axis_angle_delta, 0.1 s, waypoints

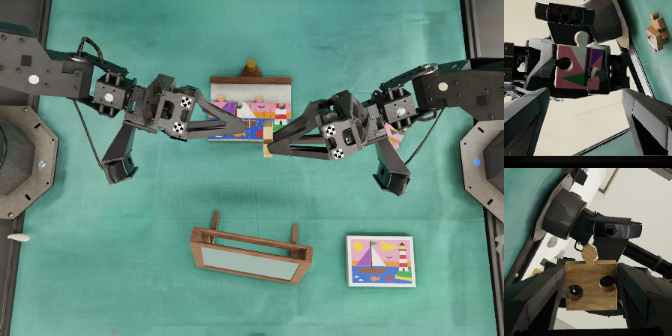R -4 -25 175, -31 92 -25, -51 6 86, 37. L 20 35 186, -23 -94 -25, 41 14 -90, 52. Camera -133 8 664, 19 1 -98, 1 -100 0

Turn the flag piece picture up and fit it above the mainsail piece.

right position: -0.3 1.0 1.0; rotation: 0.66 0.31 0.68 3.5; gripper: 2.7
left position: -0.4 0.6 0.0; rotation: -0.39 -0.46 -0.80 4.1
